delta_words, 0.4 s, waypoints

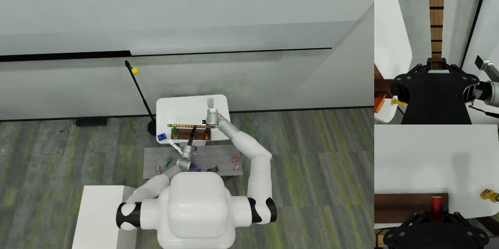R 124 1206 501, 1 97 26, 100 0 -5, 15. L 31 1197 462, 30 1 96, 0 -100 1, 16. Camera 1368, -2 93 38, 100 2 0

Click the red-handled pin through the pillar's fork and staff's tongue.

R right 0 open 14 L right 0 tipaway 0 close 7
